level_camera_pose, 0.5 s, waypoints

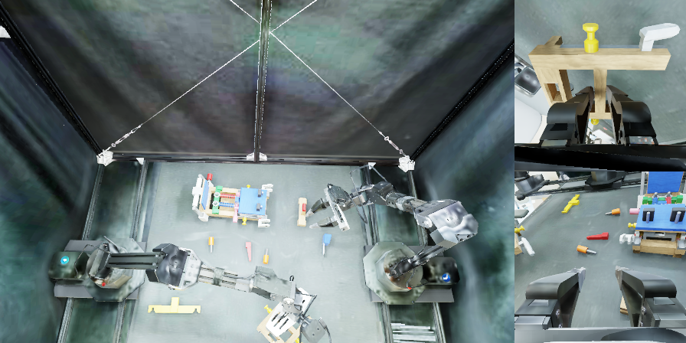R 212 1116 364, -87 39 -29, -23 19 96, 34. L 121 1148 52, 6 95 -31, 70 18 70, 14. Camera 1236, 3 90 44, 100 -3 0
R553779341413539471477519596034 L530787263506595469570518570014

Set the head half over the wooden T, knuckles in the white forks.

R554768327431540440450533580033 L530787263506595469570518570000
